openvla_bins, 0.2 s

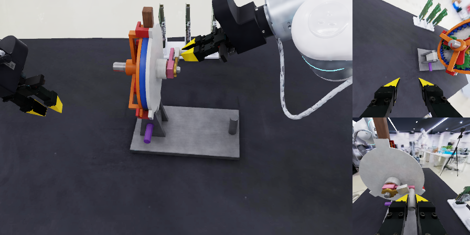R 27 -139 759, -85 28 45, 11 -74 66, 14. L -259 -17 712, 45 42 79, 89 -17 -42, 39. Camera 686, -3 -66 -75

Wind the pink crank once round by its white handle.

128 123 116 128 128 128 0 128 128 128 128 128 128 118
